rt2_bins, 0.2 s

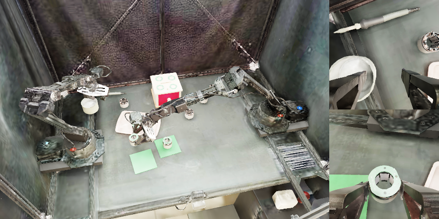R -19 222 67, -14 71 -69, 99 17 -3, 45. L 247 374 99, 35 -14 -93, -37 -93 0, 53. Camera -703 218 1040, 65 -13 -75, -20 -98 0

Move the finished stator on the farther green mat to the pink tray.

0 151 134 132 128 128 98 103 128 128 128 128 128 128 0
